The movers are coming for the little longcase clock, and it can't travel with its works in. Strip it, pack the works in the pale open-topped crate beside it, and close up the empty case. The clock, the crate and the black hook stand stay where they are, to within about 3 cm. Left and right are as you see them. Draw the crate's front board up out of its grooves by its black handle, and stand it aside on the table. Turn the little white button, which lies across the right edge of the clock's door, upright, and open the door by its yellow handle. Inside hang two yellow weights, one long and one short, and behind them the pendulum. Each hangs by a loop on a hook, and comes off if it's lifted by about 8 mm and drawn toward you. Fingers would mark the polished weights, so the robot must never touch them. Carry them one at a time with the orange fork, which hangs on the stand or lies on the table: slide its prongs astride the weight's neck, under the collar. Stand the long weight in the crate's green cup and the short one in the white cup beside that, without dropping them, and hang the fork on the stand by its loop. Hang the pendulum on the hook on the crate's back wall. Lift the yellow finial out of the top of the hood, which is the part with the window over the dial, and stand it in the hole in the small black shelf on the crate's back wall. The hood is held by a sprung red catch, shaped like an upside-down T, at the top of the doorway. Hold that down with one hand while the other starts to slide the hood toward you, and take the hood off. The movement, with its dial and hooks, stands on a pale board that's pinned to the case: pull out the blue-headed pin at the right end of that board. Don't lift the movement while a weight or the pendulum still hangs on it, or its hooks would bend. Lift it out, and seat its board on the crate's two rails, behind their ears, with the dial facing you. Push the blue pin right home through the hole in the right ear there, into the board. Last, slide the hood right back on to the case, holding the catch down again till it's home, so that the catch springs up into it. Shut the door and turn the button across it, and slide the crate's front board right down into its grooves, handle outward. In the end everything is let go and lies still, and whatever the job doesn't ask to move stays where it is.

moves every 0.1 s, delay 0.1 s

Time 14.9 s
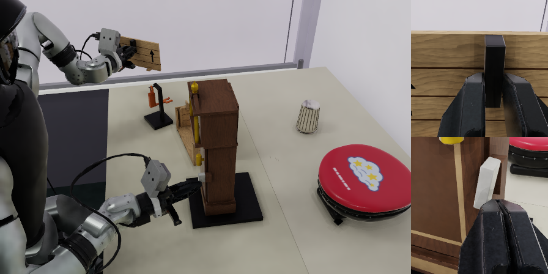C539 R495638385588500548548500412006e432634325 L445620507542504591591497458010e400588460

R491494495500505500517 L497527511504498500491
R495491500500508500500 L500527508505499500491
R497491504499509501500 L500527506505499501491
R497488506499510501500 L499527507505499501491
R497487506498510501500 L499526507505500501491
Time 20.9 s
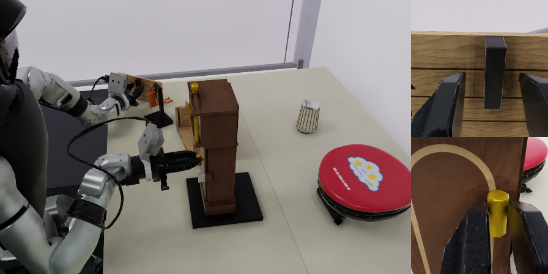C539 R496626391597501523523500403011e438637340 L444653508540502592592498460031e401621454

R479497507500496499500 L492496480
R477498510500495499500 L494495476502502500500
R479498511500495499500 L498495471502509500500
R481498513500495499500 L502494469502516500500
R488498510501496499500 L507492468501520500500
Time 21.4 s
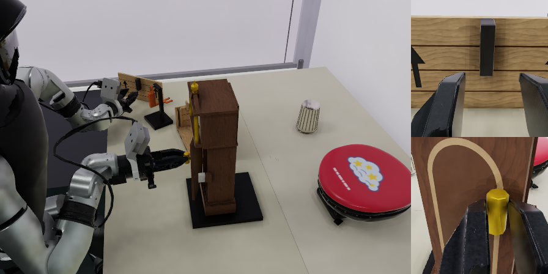C539 R488626394596501526526499404012e436638340 L442652498547501588588499453031e397619455

R493498507501497499500 L509492467501521500500
R497498505501498499514 L511492467501521500500
R498498504501498499506 L511493467501521500500
R494498500 L514495471501521500500
R489498496 L516497474501521500500
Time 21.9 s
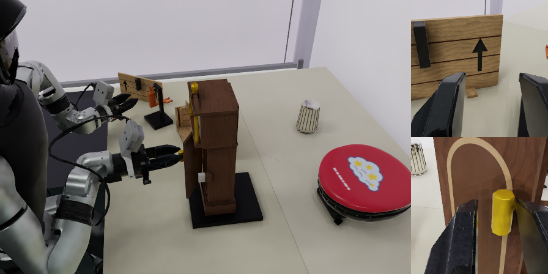C539 R486626395596500529529500404018e435638340 L446649484571501570570498429031e394615456

R490498495500500500526 L518498479501520500500
R495498495500500499526 L518498482501519501500
R500499496500500499516 L512499491501512501500
R501500496 L504500499501505501500
R505498498 L500500502
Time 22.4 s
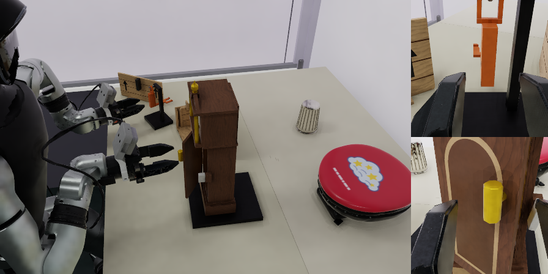C539 R483626393596500529529500404044e434638338 L452649476585501552552498415031e394614457

R509498500 L499500503
R516499503 L499500503
R520500505 L499500503
R511500508500497500500 L499500502
R500500510500493501500 L499500502
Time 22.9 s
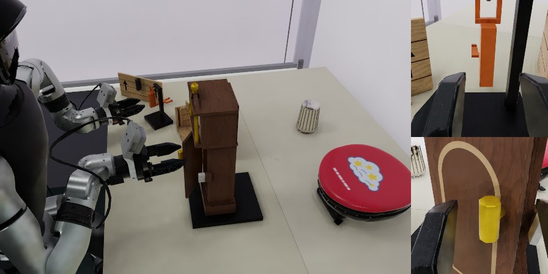C539 R488626395595500530530499405044e436638338 L452649477586501552552498414031e394614457

R487499516500487500500 L499500502
R480498520500482500500 L499500502
R476498524500478499500 L499500502
R475498523501477500500 L499500502
R478498523501477500500 L499500502
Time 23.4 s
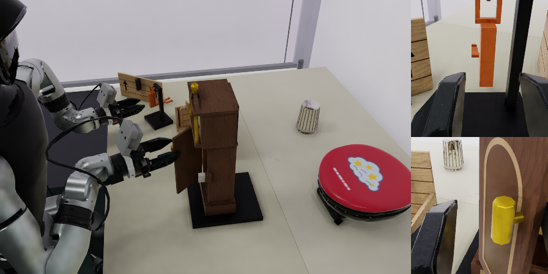C539 R481626402585500552552498415044e437636336 L452649477586501552552498414031e394614457

R481498524501477500500 L499500502
R487498525501480500500 L499500502
R492498524501484500500 L499500502
R497500520500488500500
R498500514500492500500
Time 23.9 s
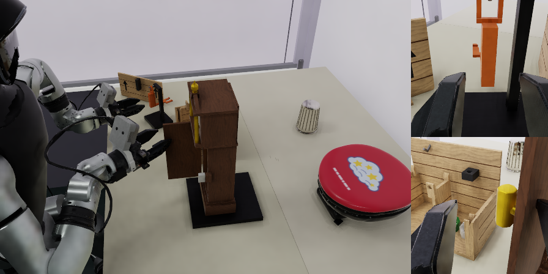C539 R476626411568500574574499432044e440634334 L452649477586501552552498414031e394614457

R500500511501494501500
R501499510501495501500
R503498510501495500500
R504498509501496499500
R504497509501496500500
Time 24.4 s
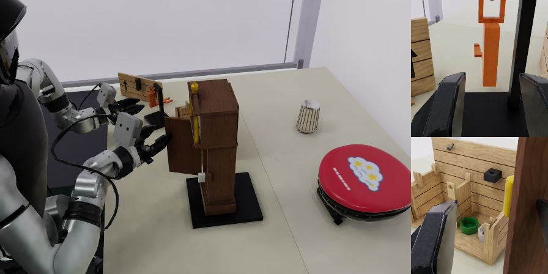C539 R476626415562501579579499438044e442633336 L452649477585501552552498415031e394614457

R504497509501496500500
R503497506
R503497503
R503496501
R503496501
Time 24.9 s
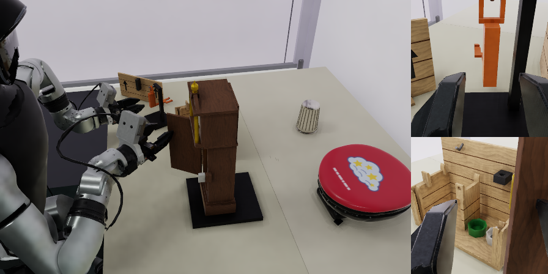C539 R476627417559501581581499441044e443633337 L452649477585501552552499415031e394614457

R503496501
R503496501
R503495501
R503495501
R503496500
R502497500
R502497500
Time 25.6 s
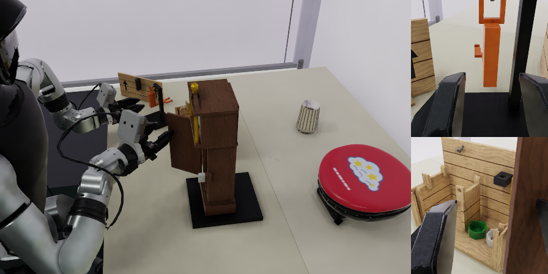C539 R476626418559501581581499441044e443633337 L452649477585501552552499415031e394614457

R502497500
R502497500
R502497500
R502497500
R502498500
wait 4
R501499502 L503500501
R502499505500499500500 L505500503
R502500505 L506500504
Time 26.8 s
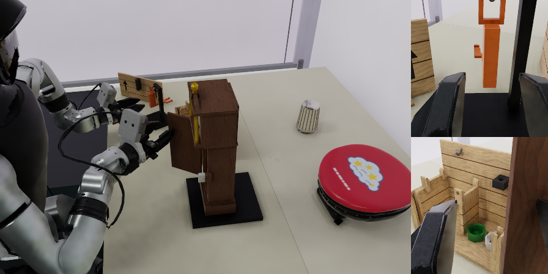C539 R477625418559500581581499441044e444633338 L453648477586500552552498414031e395614457

R503501505500498500500 L506501505
R503501505 L507501505500499500500
R504500505500498500500 L506501504
R504500506 L506502504
R504500506499498500500 L507502504
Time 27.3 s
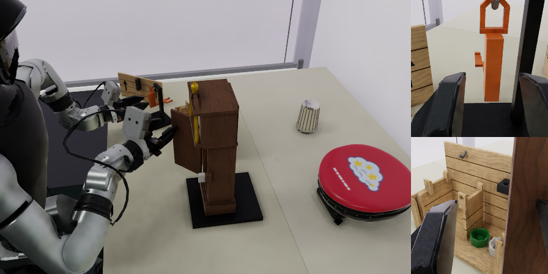C539 R478625421556500583583499444044e445632340 L455648479585500552552499415031e396614457

R504501505 L507502504500499500500
R505501505 L507501504
R505501505500499501500 L508501504
R505500505 L507500504
R506500504500498500500 L507501504499498500500
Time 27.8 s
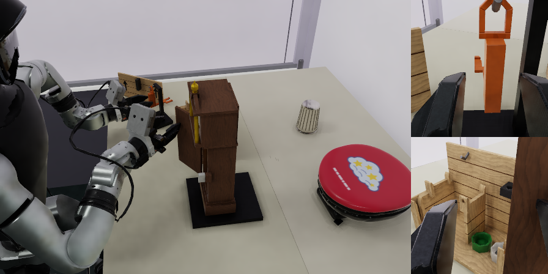C539 R480625423554500584584499446044e446631342 L458649481585500552552499415031e397615457

R506500504 L508501504
R506500504 L508501504
R504500502 L505501502
R502500501 L502500501
hold
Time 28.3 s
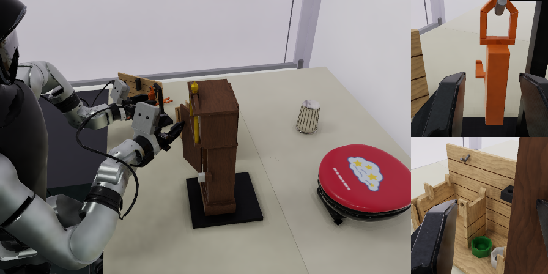C539 R482626424553501585585499447044e447631343 L460649482584501554554499416031e398615457

hold
hold
hold
hold
hold
hold
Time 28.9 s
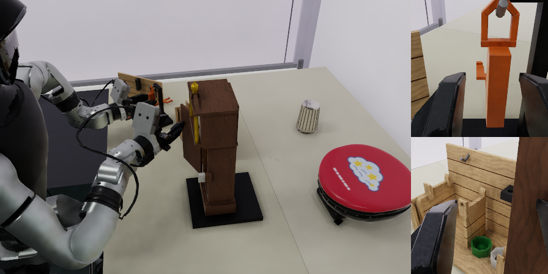C539 R482626425553500585585499447044e447631342 L460649483584500554554499416031e399615457

R497500495 L501501499500500500469
R494500490 L501500500500500500469
R490500485 L500500500500500500481
R489501483 L500500500500500500491
R493500481500500501477 L500495500501500500491
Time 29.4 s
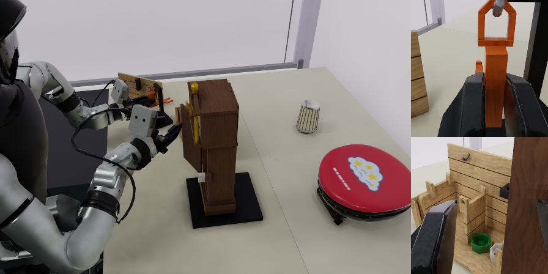C539 R479625421553500585585499447044e446631338 L461649482584500554554498416010e399615457

R497498480500501501477 L500490500501500500491
R501497471500502501486 L500491500
R501496463500502500500 L500495499
R500496470
R499492471502501500500 L495499496
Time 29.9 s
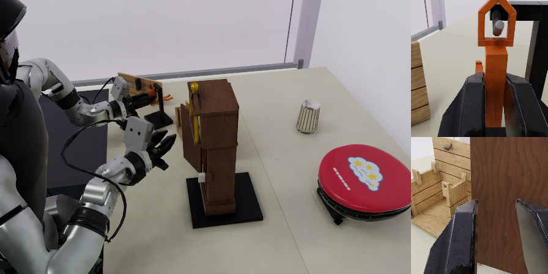C539 R480625408556501583583498444021e442629328 L461647483584500554554499416010e398614458

R500493467502502501500 L490499493
R502495463501503501500 L489498492
R501492464501502500500 L488497491
R502491463501502500500 L487498490
R502492465501503500500 L488498490
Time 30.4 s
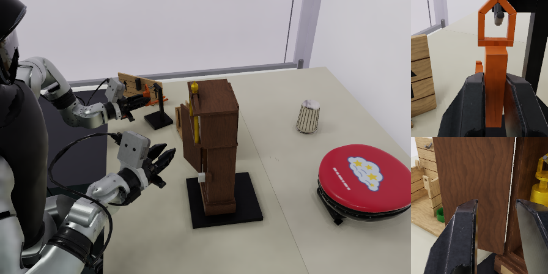C539 R481623392559502580581499441021e435623316 L456647480584500555555499416010e396612458

R503490465 L485493488
R504489463502502499500 L481489486
R506489464 L482488485
R507488463 L487489484
R509489461500502500500 L490489485
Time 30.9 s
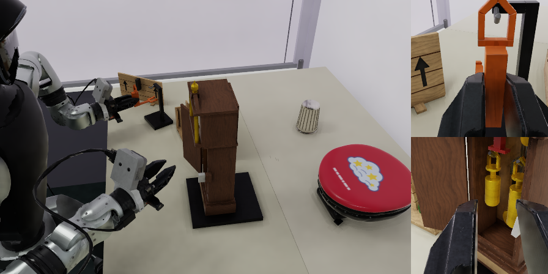C539 R482619377561500579579500439021e427613306 L449644476584500555555500416010e393609458

R509490462 L491491487
R509487463501503499500 L498491483
R510487461501503499500 L504492480
R509489467501503498500 L506493481
R508489474 L510491476
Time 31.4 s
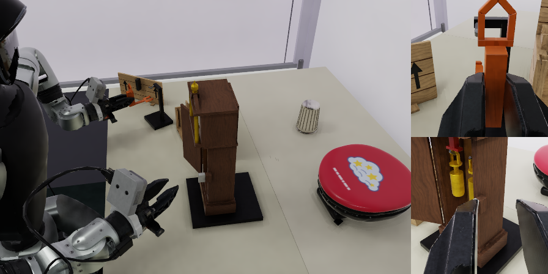C539 R485616361564501577577501436021e421603302 L448640469584499555555499416010e392607458

R506492478 L514488469
R505496481 L515488468
R504497487 L514489465500506501491e496507497
R503499494 L514489463499511501491e495507497
R502501496 L511490471499510500491
